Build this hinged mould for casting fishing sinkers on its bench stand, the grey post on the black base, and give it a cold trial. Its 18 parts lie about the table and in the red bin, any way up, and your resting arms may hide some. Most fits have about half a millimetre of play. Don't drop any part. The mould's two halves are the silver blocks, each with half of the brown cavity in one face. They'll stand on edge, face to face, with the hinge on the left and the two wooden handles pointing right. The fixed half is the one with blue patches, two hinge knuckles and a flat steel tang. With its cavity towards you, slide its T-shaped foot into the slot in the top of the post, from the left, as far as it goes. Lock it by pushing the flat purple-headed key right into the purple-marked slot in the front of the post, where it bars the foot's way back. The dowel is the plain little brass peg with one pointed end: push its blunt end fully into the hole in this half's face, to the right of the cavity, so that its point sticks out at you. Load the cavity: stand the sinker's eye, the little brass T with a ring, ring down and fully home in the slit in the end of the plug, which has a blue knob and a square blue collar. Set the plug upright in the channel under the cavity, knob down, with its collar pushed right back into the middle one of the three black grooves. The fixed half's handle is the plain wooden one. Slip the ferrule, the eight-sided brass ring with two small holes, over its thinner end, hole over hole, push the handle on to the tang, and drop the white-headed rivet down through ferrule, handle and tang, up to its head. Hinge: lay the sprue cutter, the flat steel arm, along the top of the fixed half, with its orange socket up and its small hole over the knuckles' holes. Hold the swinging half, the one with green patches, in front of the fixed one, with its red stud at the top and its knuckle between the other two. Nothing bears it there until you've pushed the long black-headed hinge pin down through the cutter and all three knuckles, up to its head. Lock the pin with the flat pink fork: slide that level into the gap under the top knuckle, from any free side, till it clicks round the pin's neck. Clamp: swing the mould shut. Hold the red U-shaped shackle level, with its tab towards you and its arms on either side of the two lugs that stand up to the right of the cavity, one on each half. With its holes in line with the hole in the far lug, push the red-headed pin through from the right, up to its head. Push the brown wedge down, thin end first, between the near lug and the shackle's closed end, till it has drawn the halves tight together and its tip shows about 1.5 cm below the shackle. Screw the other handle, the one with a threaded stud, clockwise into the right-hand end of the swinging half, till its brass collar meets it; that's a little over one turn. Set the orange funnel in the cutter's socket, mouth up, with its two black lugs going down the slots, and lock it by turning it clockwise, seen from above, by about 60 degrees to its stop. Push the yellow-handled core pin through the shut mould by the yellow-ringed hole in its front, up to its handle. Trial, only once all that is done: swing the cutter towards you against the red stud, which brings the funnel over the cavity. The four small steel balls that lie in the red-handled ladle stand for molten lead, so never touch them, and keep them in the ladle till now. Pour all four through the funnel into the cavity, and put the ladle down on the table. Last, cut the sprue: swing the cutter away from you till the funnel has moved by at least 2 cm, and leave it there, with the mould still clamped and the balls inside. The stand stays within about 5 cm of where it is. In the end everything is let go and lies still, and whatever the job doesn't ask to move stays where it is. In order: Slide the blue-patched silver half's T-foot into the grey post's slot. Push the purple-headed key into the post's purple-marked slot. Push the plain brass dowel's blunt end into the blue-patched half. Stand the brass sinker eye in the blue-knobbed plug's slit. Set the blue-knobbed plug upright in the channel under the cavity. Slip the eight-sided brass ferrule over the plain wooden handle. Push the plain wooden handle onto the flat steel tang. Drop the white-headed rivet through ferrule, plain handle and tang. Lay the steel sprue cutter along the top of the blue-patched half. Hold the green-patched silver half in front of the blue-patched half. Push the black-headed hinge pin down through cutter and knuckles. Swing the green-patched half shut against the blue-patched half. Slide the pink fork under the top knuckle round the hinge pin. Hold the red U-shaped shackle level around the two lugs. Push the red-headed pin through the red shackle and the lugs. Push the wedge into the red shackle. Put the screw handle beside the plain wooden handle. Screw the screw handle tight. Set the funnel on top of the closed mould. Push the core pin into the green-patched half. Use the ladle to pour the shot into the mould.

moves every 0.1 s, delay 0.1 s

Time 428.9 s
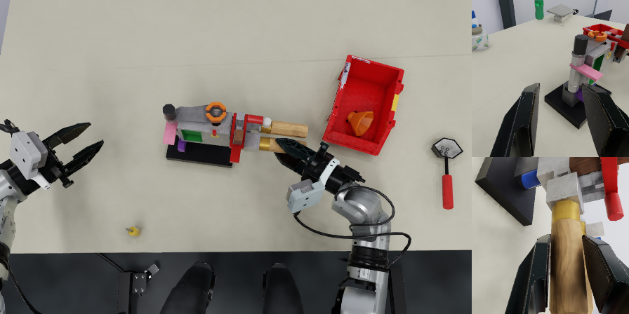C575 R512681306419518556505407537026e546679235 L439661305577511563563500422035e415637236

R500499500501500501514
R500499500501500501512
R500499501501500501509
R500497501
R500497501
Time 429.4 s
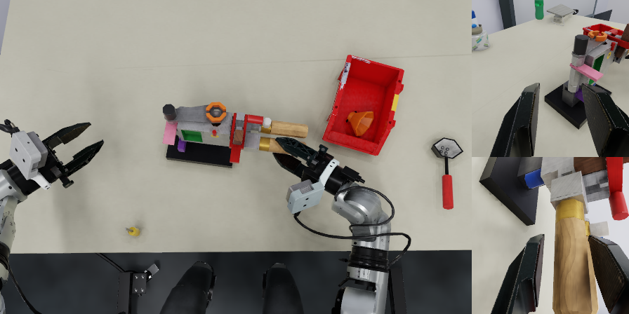C575 R512683306419519556505408538037e546679235 L439661305577511563563500422035e415637236

R499496501
R500497501
R500497501
R500498500
hold
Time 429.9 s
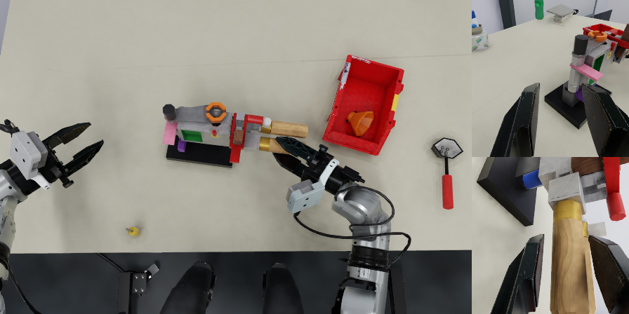C575 R512682306419517556505407537037e546679235 L439661305577511563563500422035e415637236

hold
R507498496
R513497492
R518496489
R518495489500500500500
R519494491501501496500
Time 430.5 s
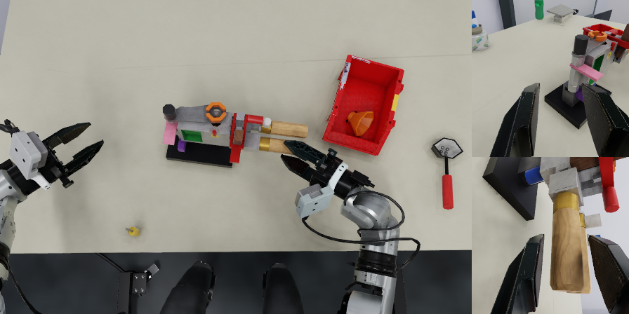C575 R517681303419518556505407537037e548678233 L439661305577511563563500422035e415637236

R520493492503501493500
R522492493504501488500
R524492492505501485500
R524491492505501481500
R523490492506501480500
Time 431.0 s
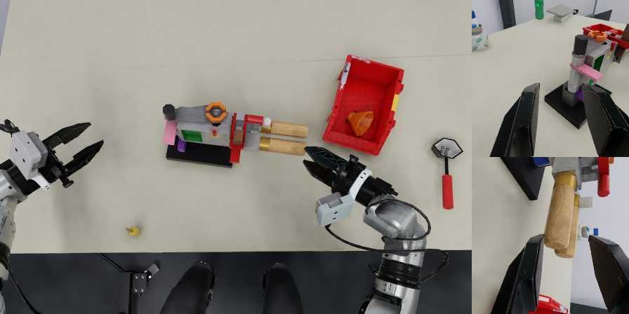C575 R525678300423527558492406533037e554675230 L439661305577511563563500422035e415637236

R520492494505500478500
R518494495505500478500
R516498499504499478500
R515501503504499478500
R516506509504500477500
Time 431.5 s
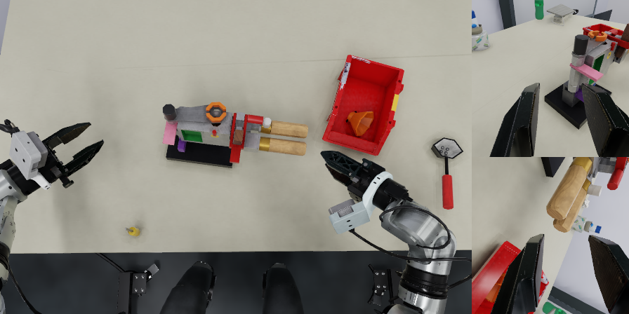C575 R533674298435547559459412525037e560669228 L439661305577511563563500422035e415637236

R517511512503501477500
R519514517503501477500
R522515521504501477500
R524517524504501477500
R525518525503501477500
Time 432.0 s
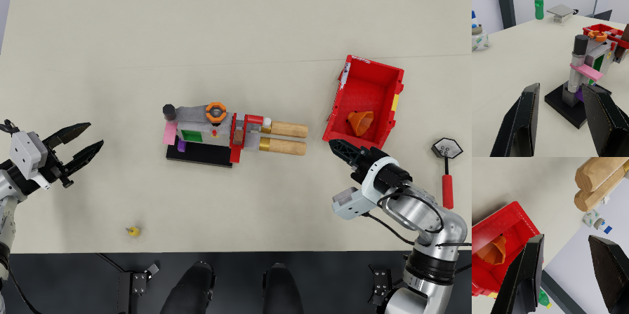C575 R539676305453561563432429518037e560664235 L439661305577511563563500422035e415637236

R525517524502501476500
R526516523502501476500
R528514521502501476500
R530511519503501477500
R523508513502501484500
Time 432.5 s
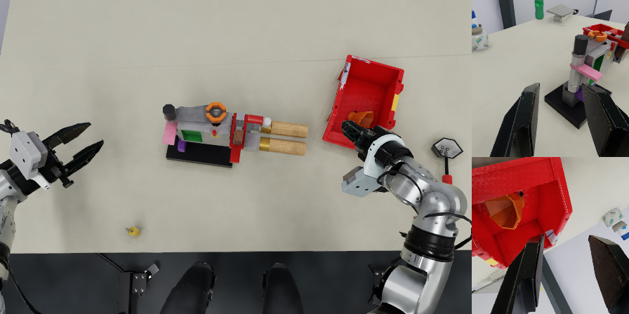C575 R548680315474570566412455513037e558659242 L439661305577511563563500422035e415637236

R516513507501501490500
R510515504500501494500
R509514503501501495500e504496496
R507514502500501496500e504496496
R505513501
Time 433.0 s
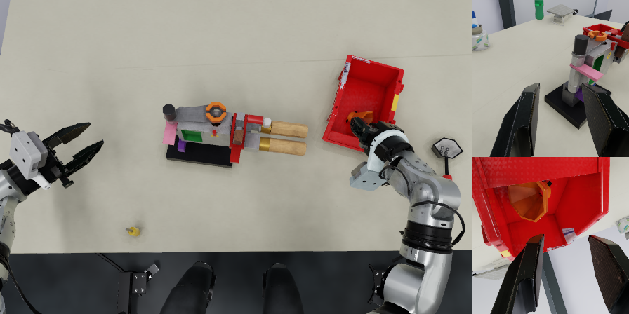C575 R553685318483572567406467512037e558657243 L439661305577511563563500422035e415637236

R503512502500501499500
R505510501
R506511501500501497500
R506510501
R505507501e502496499
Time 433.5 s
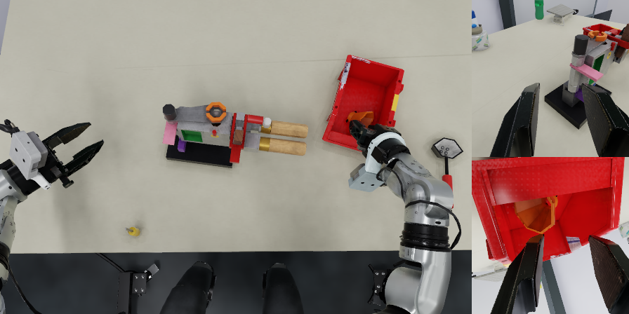C575 R554689318484572567406469511037e559657242 L439661305577511563563500422035e415637236

R504504501e502495499
R503501500
R502500501
R504498501
R504498501
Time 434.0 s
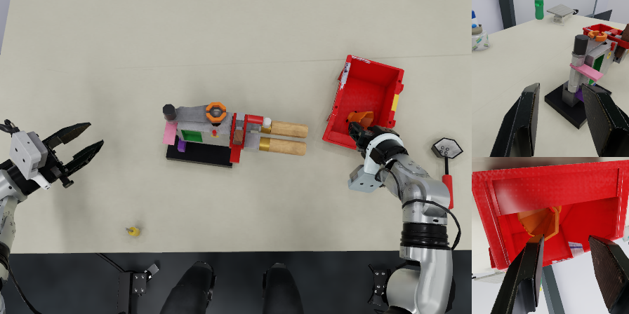C575 R554691318485573567405470511037e559656242 L439661305577511563563500422035e415637236

R504499501
R502499501
R502499501
hold
hold
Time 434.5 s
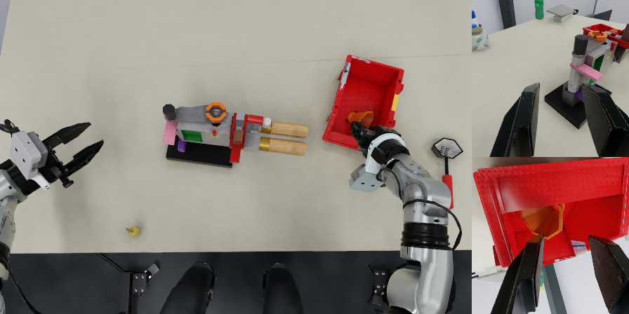C575 R555691318486573567405471512037e559656242 L439661305577511563563500422035e415637236

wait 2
R500505503501500500479
R499510505501499500479
R499514507501498500488
R498515506
R499512504
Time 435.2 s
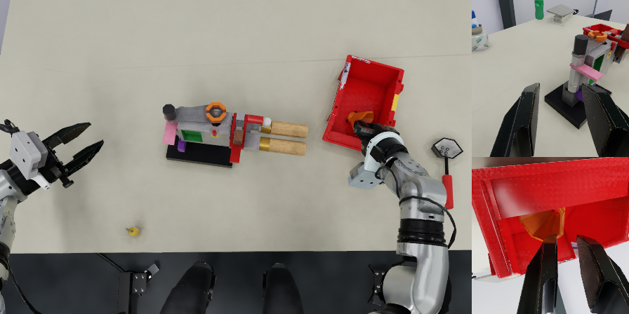C575 R555693320485571568405469511017e558656244 L439661305577511563563500422035e415637236

R499510503e498496504
R498509504e497495505
R497509503
R498510503
R496509504
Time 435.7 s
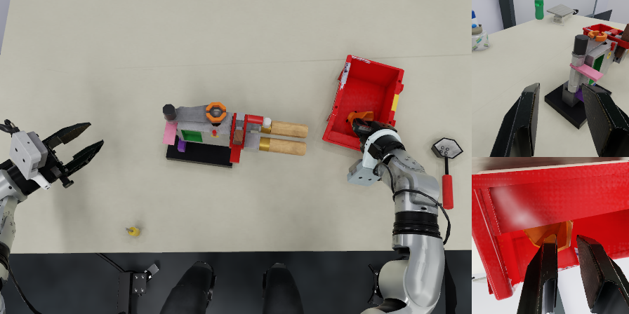C575 R555696322485571569405471510017e556655246 L439661305577511563563500422035e415637236

R497508503
R499506501
R499504500
R498503500
R497503499
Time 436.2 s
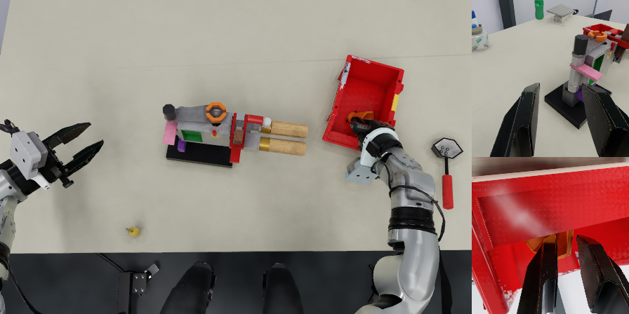C575 R555697324485571568405470511017e555655248 L439661305577511563563500422035e415637236

R497503499
R498502500
R500502499
hold
hold
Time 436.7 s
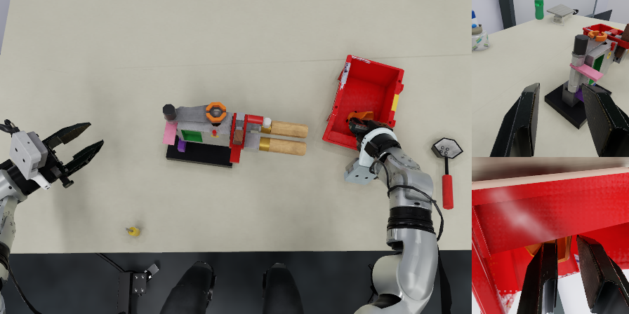C575 R554698324485572568405470510017e554656248 L439661305577511563563500422035e415637236

hold
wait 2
R501500500501500500484
R501500500501500500484
R501500500501500500494
hold
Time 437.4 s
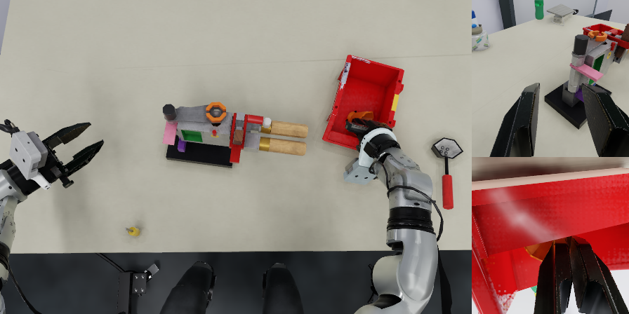C575 R554698324485571568405470510004e555656248 L439661305577511563563500422035e415637236

hold
hold
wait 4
R500485501 L509501496501500497536
R501470502 L519503492502500493536
R500459503500501501498 L526504489503501490523
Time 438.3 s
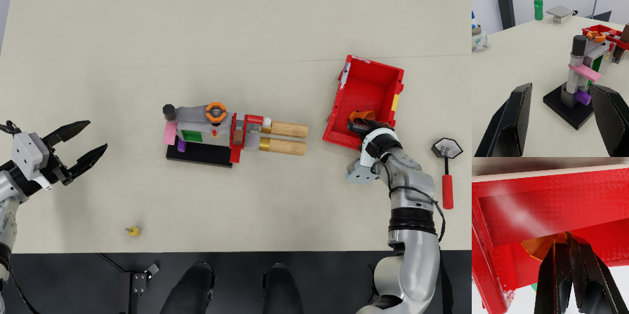C575 R555695323486571568405471510004e555655247 L440661304578509562563499422056e415637236

R491458496500499508498 L529499487504500487505
R487461487500497513498 L530493485504499485500
R486470488500496512498 L524492487503499488500
R482478485500495514498 L525491485502499487500
R480483482500494517498 L530492482502500486500
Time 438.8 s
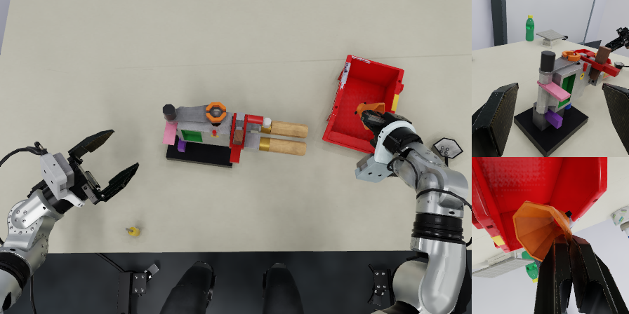C575 R554680320477569568408461509003e559649244 L451661299577493564563490423070e414637234

R483484485501495515498 L527494483501501488500
R480483484501494516498 L529496481501502487500
R479483481501493518498 L532500479499503484500
R483484483501494515498 L529501480499504486500
R479480481501493517498e508494485 L528501479500503485500e500522504
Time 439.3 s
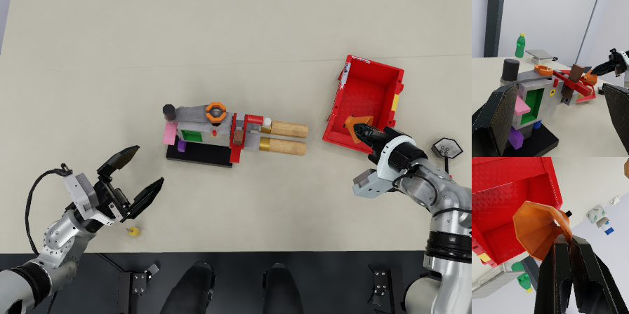C575 R547676312459563566418443503003e563649238 L463659291574478564559477423070e414641234

R477479477501493519498e509494482 L529502476501503483500e502531505
R475478472499492522498 L535501473503503479500
R470477472499491524498 L533497474506502479500
R470473475499491524498 L529500475506499482500
R470475476499491523498 L526500477506496484500
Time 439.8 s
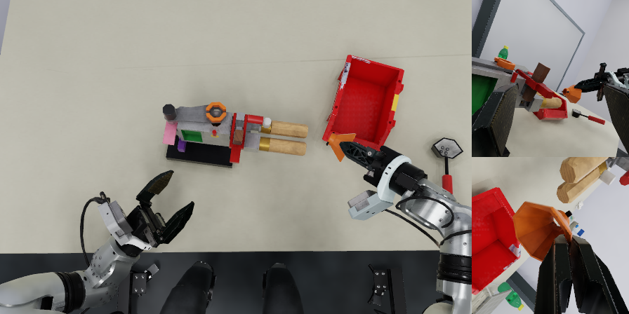C575 R538670302437550560436423497003e566647230 L475663282565460564551460424070e417657237

R470476478498491523498 L523497481507493485500
R473477479497492523498 L521496485507491486500
R475478482497492524498 L522501501506492490500e529539489
R477480484497493524498 L525508515504494494500e533533499
R478482486497493524498 L517507515502497498500
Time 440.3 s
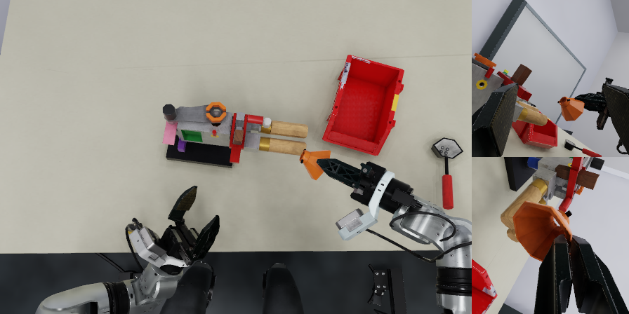C575 R527663293418529549464407495003e567648226 L484664279546444569551454428070e427676233

R479483487497494524498 L508505507
R481484489497494524498 L503500498
R482486491497494523498 L503499496
R483488493497494523498 L504498496
R482491493496494523498 L504498496
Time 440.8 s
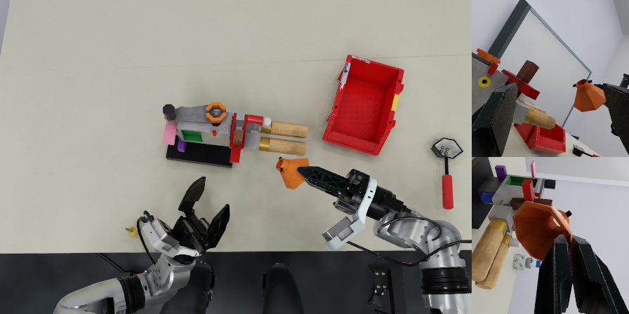C575 R518657289409502541496400496003e566654226 L487666282544443570554454429070e432680234

R481491494496494523498 L503498496
R481492495496493523498 L503499497
R481492496496493523498 L502499498
R482493497496493523498 L501499498e501503494
R481494496496493522498 Le501503493
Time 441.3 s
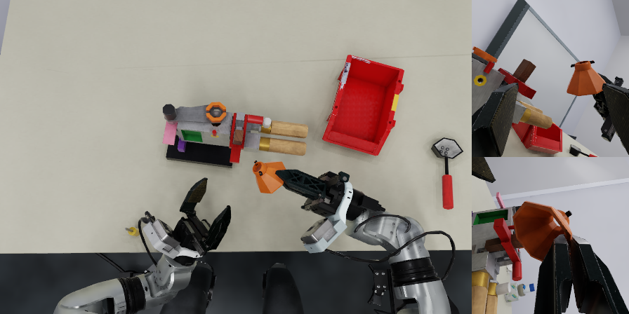C575 R510655287409476534525403500003e563663229 L487666282544443570553453429070e432680234

R479495496496493522498
R479500498497495515498 L499499502
R481504501498497509498
R484505502498498504498
R486504501499498504498
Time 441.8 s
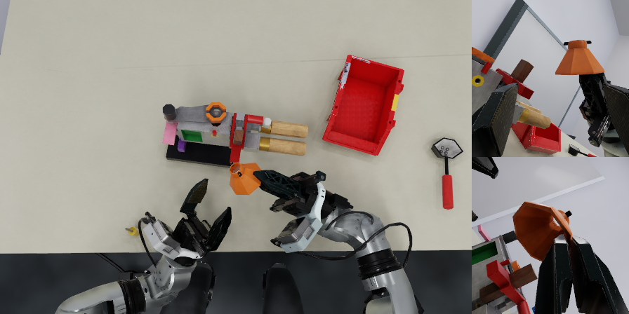C575 R500654287416454528550413506003e555672233 L488666281544443569552454428070e432680232

R489504501499498503498
R490503501499499503498
R491503500499499503498
R490502500499499503498
R490502500499498503498
